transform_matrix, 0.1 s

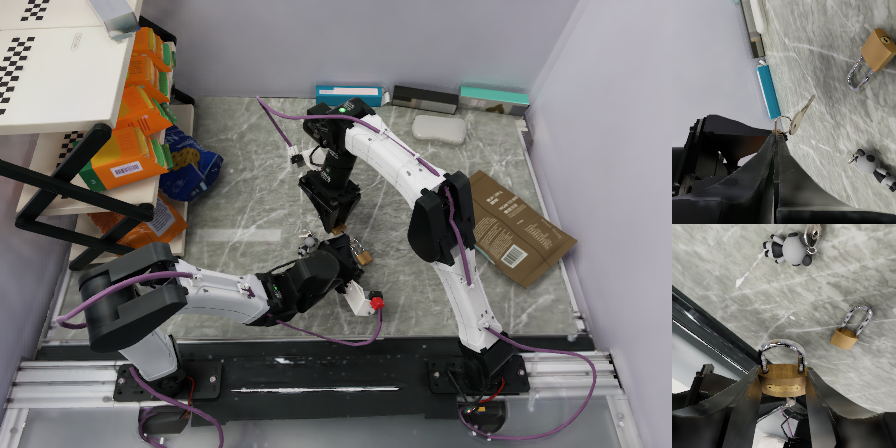R 296 -17 126, -22 24 -94, 62 -72 -33, 37. L 246 -46 126, 65 -66 -37, -27 25 -93, 1. Camera -202 26 943, 51 -5 -86, -3 -100 4
right matrix: 0.754 0.617 -0.224 0.296 0.656 -0.715 0.240 -0.017 -0.012 -0.328 -0.944 0.126; gripper: 0.037
left matrix: -0.708 -0.265 0.654 0.246 -0.706 0.251 -0.662 -0.046 0.011 -0.931 -0.365 0.126; gripper: 0.001

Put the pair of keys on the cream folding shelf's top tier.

right matrix: 0.755 0.621 -0.211 0.298 0.655 -0.716 0.240 -0.015 -0.002 -0.319 -0.948 0.125; gripper: 0.000
left matrix: -0.715 -0.265 0.646 0.231 -0.698 0.236 -0.676 -0.059 0.026 -0.935 -0.354 0.125; gripper: 0.000
